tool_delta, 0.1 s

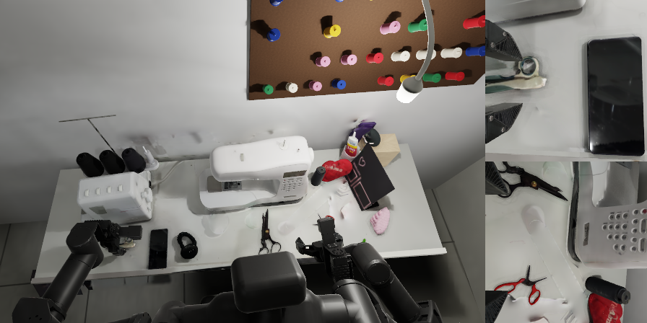R 256 1126 261, -10 83 55, 98 -1 19, 108. L -488 1252 256, 0 100 0, 5 0 -100, 56. Camera 1293, 0 89 45, 100 1 0

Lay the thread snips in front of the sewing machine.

L479500504500500495499
